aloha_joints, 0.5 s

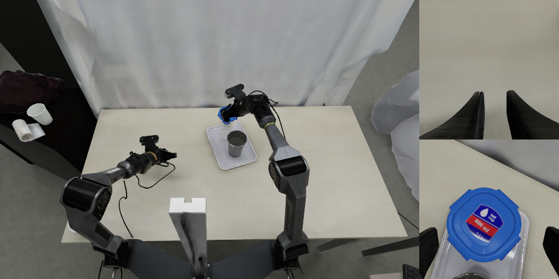R joints 14 120 -114 10 53 -20, 532 -123 213, 51 30 -81, 51 -86 0, 98. L joints -17 95 -44 10 1 -29, 383 180 101, 62 -17 -76, -4 -98 19, 20. Camera -119 -32 990, 54 1 -84, 1 -100 0
[-0.293, 1.666, -0.769, 0.177, 0.012, -0.502, 0.20, 0.239, 2.103, -1.993, 0.175, 0.920, -0.346, 0.99]

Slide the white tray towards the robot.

[-0.331, 2.097, -1.444, -0.510, 0.625, -0.289, 0.20, 0.154, 2.011, -2.070, 0.149, 1.088, -0.297, 1.00]
